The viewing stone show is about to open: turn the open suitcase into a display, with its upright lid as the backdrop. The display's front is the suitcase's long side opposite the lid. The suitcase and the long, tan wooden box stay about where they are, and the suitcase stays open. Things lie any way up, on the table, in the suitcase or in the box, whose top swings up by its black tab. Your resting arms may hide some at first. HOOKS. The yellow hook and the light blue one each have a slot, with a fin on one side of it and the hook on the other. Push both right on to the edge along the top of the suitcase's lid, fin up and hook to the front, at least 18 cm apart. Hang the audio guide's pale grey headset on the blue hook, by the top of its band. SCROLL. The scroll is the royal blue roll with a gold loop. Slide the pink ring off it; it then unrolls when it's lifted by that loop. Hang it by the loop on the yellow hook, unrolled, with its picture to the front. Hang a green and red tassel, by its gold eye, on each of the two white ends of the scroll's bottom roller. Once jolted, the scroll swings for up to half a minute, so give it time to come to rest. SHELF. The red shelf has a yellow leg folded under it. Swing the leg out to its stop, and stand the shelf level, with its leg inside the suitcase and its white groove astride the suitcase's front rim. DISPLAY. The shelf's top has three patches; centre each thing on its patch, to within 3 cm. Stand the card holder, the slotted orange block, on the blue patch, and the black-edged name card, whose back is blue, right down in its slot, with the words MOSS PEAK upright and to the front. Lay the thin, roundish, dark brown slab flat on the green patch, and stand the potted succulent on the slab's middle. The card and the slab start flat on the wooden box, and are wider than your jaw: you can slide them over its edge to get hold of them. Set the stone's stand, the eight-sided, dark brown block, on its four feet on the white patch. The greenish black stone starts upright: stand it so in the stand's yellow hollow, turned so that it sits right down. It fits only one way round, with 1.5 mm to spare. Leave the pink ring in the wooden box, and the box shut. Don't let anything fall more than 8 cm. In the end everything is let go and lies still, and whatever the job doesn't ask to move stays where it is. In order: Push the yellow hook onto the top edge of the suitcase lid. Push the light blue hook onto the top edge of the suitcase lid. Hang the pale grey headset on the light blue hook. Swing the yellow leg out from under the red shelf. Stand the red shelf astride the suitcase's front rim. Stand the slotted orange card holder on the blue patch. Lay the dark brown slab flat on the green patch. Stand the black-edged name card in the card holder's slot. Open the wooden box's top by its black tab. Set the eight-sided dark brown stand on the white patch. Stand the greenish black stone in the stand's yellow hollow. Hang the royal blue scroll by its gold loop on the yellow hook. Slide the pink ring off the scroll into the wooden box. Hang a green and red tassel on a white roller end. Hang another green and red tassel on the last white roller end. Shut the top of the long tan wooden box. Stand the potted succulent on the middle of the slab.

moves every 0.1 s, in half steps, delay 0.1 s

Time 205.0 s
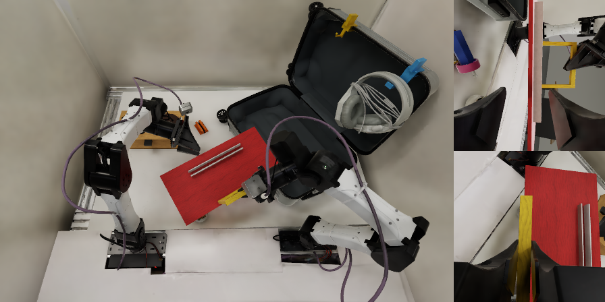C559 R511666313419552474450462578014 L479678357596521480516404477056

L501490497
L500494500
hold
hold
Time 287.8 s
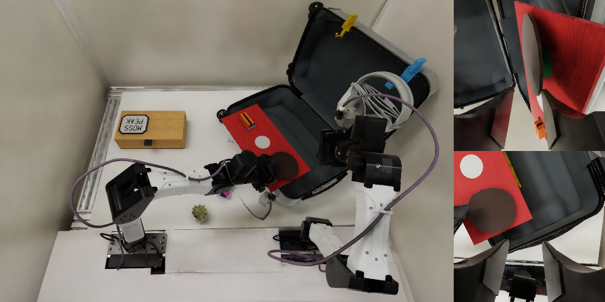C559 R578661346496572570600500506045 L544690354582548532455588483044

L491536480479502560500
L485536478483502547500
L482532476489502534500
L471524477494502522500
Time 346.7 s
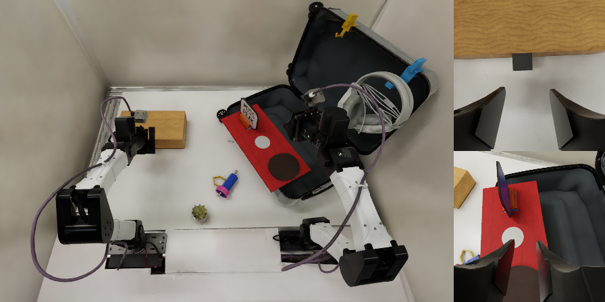C559 R556664375465541585594509534029 L421709382500571570600500500058

R556464432483518491500 L494510497
R557466426484518488500 L495506498
R553466431486518487500 L495502498
R555466427485518486500 L496500500
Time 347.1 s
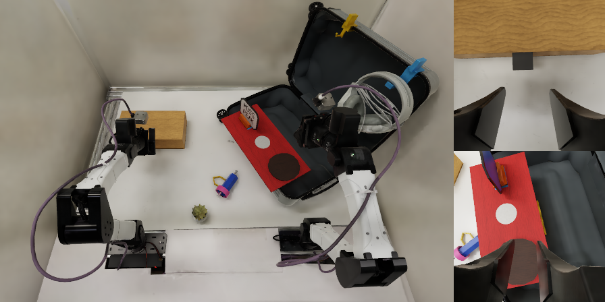C559 R564664366475554580597510524029 L420711382500571570600500501058

R553468427485518486500
R553470427487518485500
R537470444495512487500
R530470451498510488500
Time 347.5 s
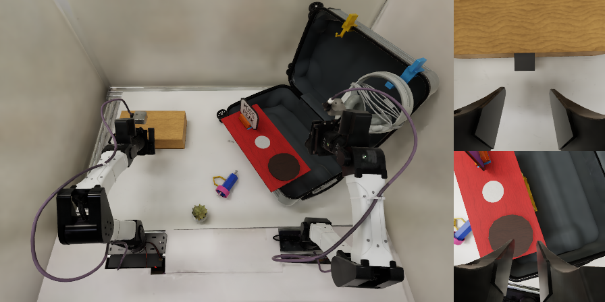C559 R571665357485566574599507514029 L420711382499571571600500501058

R525468458500508488500
R527462462503508489500
R525460467506508490500
R521462472507506492500
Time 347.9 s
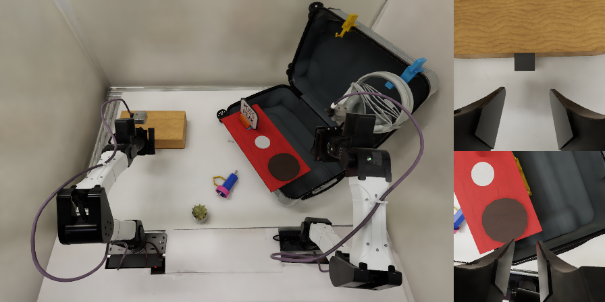C559 R574666351490572569599505510029 L420711382499571571600500501058

R517462477508506491500
R516460479509504492500
R515460482511504491500
R516458484511504491500
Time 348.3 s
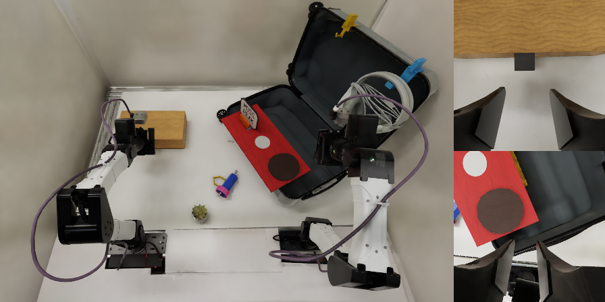C559 R576666348492575566600504507029 L420711382499571571600500501058

R514460488511504491500
R509460492514502492500
R508460498515502494500
R507462501516502496500
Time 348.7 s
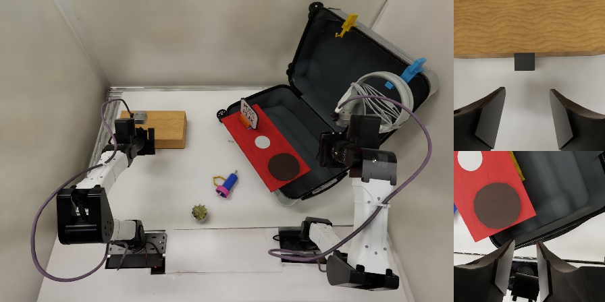C559 R577666346494576564600503506029 L420711382499571571600500501058

R506460503518500495500
R506460503518500495500
R505464504516500496500
R502474503512500498500
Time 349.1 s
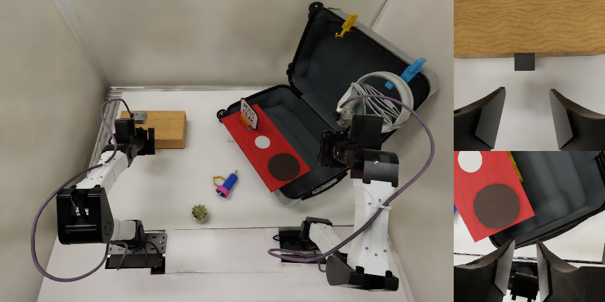C559 R577663346495574567600501506029 L420711382499571571600500501058

R503488505508500498500
R502496508
R502498508
R502500508
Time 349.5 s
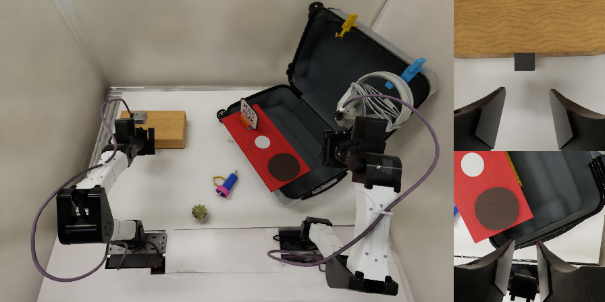C559 R578661346496572569600500506029 L420711382499571571600500501058

R501500506
R500502504
R498504501
R498504501
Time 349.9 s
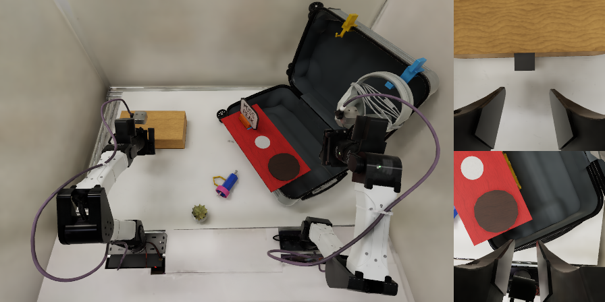C559 R578660346496571571600500506029 L420711382499571571600500501058

R497504499
R497506499
R497504499
R499504498
R499504498
R499504498
R499504498
R499504498
R499504498
R499504498
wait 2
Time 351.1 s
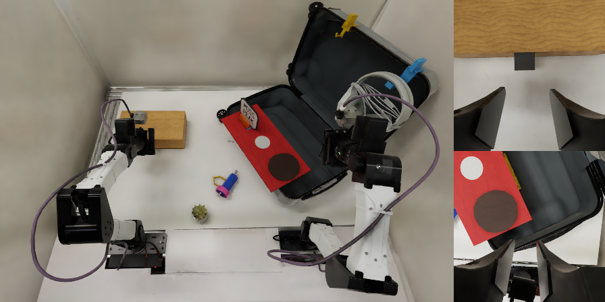C559 R578661346496571570600500506029 L420711382499571570600500501058

L496504505
L491510512500498500500
L489520520
L491528528
L495526528
L499522531
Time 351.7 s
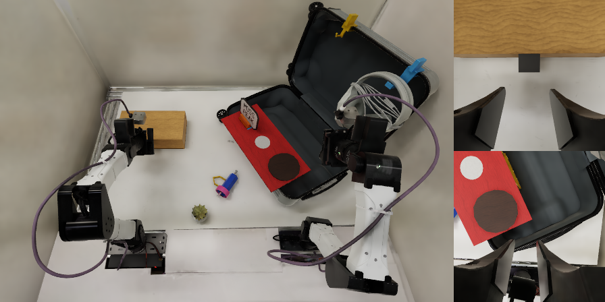C559 R578661346496571570600500506029 L418714383498572569600500503058

L499516531
L498516533
L500512528
L500510528
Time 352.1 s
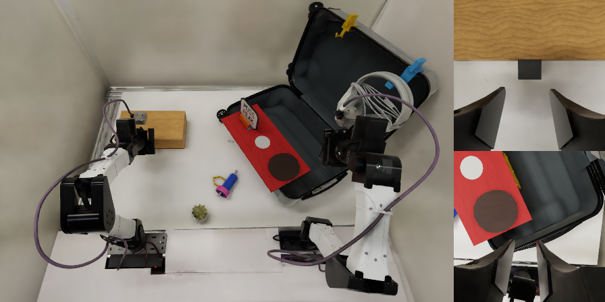C559 R578661346496571570600500506029 L418717385498573569600500503058

L500508528
L499510531
L500512532
L501508530
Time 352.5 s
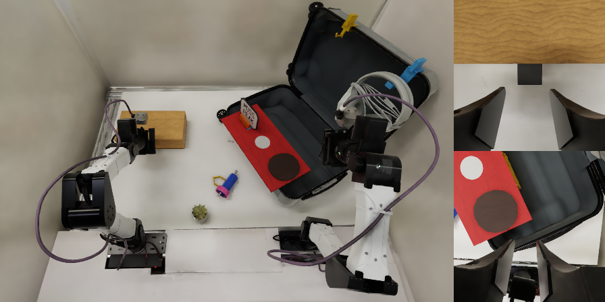C559 R578661346496571570600500506029 L418719386498573569600500503058

L500500528505502502500
L500494525505502502500
L499492523505502502500
L501494522505502502500
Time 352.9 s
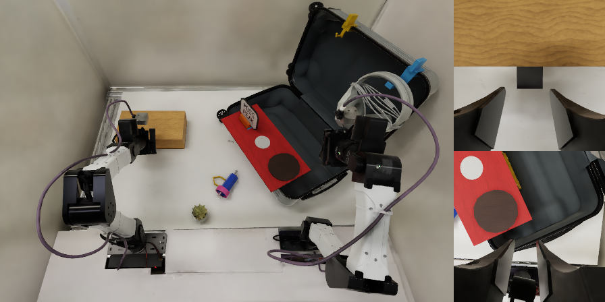C559 R578661346496571570600500506029 L418720387498573568600500503058

L501494522505502502500
L500492521505502502500
L501490518505502502500
L501488513
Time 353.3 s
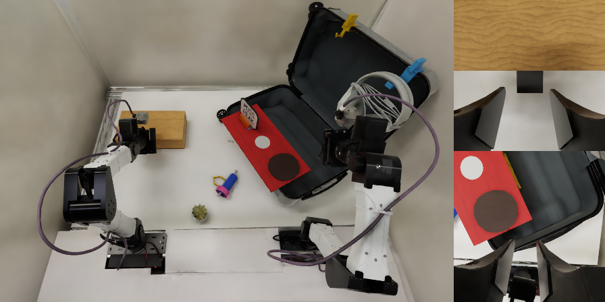C559 R578661346496571570600500506029 L418720388498572569600500503058

L501494506
hold
L502504496
L502504496
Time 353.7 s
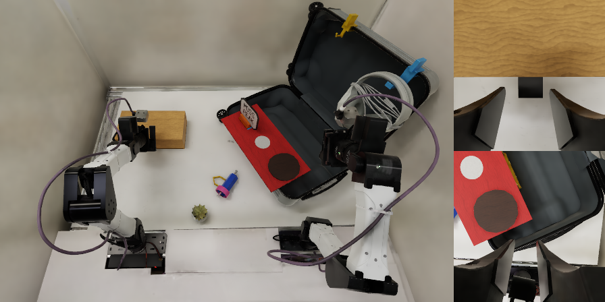C559 R578661346496571570600500506029 L418719390498571571600500502058

L502504496
L502504496
L502504496
L502504496
L501504497
L501504497
L501504497
L501502497
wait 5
L501502497500500500466
L501502497500500500466
L501502497500500500476
L494502497498498501494
